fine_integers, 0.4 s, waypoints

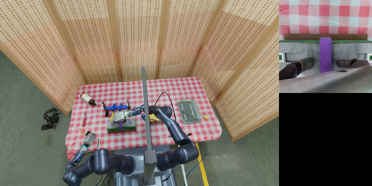R 361 175 115, -17 0 -99, -3 100 0, 41, tips -12 88 124, -27 122 149, -30 76 98, -43 78 82, -58 81 72. L 288 473 12, 43 44 -79, 71 -70 0, 28, tips -3 91 118, 15 114 147, 17 78 90, 32 83 76, 51 85 69. Camera -151 23 1282, 56 -2 -83, -7 -100 -2
36083,17526,11525,391,-29685,40,4111,-1165,8839,12410,-2715,12199,14906,-2968,7642,9773,-4289,7832,8155,-5843,8116,7215,28833,47340,1247,-25382,-10647,-8680,2804,-295,9095,11786,1545,11394,14707,1682,7831,9043,3180,8336,7585,5053,8546,6854

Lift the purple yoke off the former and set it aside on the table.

36093,17512,11223,393,-29660,51,0,-967,9345,11557,-2709,11083,14610,-2968,7642,9773,-4289,7832,8156,-5838,8116,7205,28822,47315,1236,-25385,-10659,-8671,3386,-303,9126,11722,1547,11319,14682,1682,7831,9042,3180,8336,7584,5053,8546,6854
